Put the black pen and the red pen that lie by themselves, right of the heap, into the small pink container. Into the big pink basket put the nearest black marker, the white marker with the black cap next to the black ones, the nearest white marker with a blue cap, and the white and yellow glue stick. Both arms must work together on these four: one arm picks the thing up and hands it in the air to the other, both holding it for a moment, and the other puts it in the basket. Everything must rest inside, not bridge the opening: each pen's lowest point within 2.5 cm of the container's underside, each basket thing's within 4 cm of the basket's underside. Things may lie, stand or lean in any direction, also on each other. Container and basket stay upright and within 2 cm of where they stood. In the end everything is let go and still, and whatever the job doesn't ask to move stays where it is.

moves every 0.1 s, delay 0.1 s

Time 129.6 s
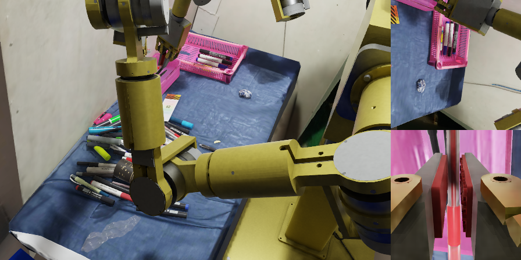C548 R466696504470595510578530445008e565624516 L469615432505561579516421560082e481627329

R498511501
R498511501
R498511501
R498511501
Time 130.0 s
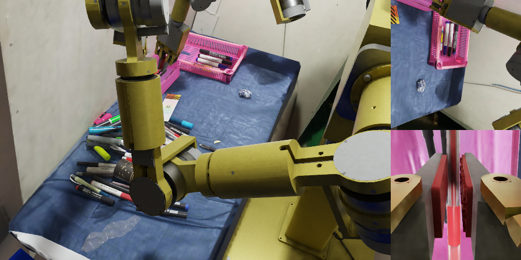C548 R465701505470595509578530445008e565625515 L469615432505561579516421560082e481627329

R498511502
R498511502
R498510501
R498509501
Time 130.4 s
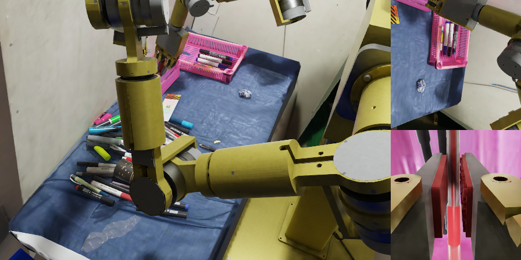C548 R464706506470595509578530445008e565625513 L469615432505561579516421560082e481627329

R499507501
R499506501
R499505501
R499504501
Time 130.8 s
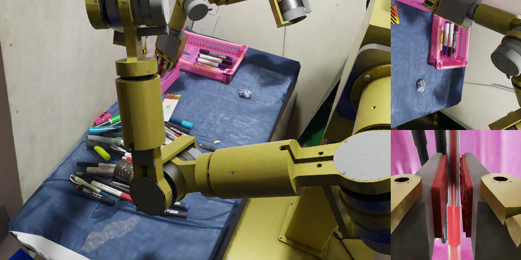C548 R464709506470595510578530445008e564626512 L469615432505561579516421560082e481627329

R500502500500500501512
R500500500500500501512e502504502
R500501500500500500510
hold
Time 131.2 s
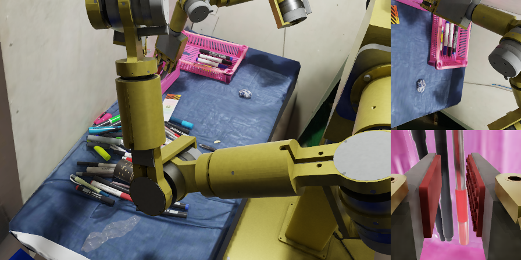C548 R463709506469595509578531445017e565627512 L469615432505561579516421560082e481627329

hold
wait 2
R504490498
R508480496
R516470491
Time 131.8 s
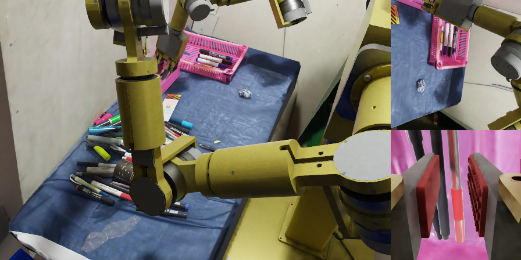C548 R465707505470595509578530445018e565627514 L469615432505561579516421560082e481627329

R525462487
R527461486500499500540
R527463485500499500540
R522471488500500501540
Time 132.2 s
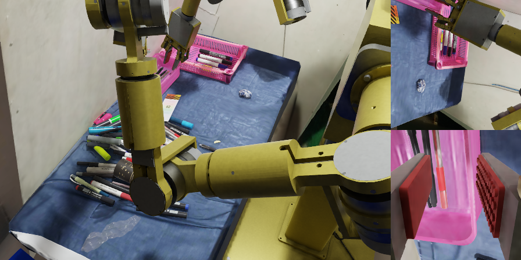C548 R475691500470595510578530445039e568629520 L469615432505561579516421560082e481627329

R515479492500500501534
R507490495500500500522
R501497498500500500512
hold
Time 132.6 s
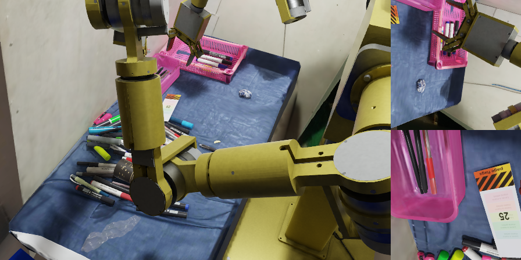C548 R481683497469595510578531445080e568629522 L469615432505561579516421560082e481627329

hold
hold
hold
hold
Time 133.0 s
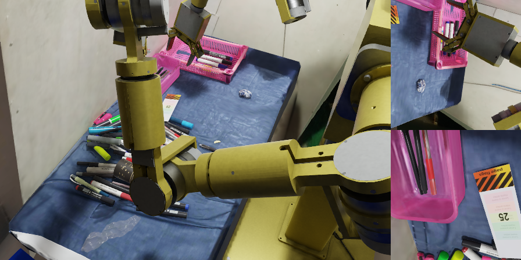C548 R481684497469595510578531445081e568629522 L469615432505561579516421560082e481627329

hold
hold
hold
hold
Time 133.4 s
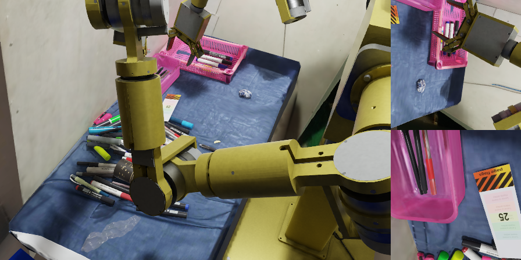C548 R481684497469595510578531445081e568629522 L469615432505561579516421560082e481627329

hold
hold
hold
hold
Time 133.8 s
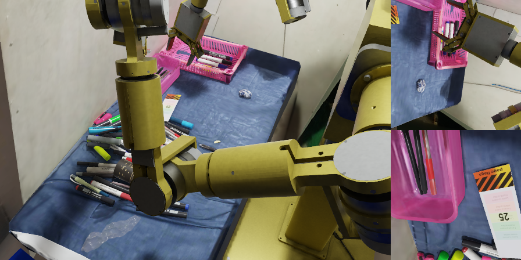C548 R481684497469595510578531445081e568629522 L469615432505561579516421560082e481627329

done
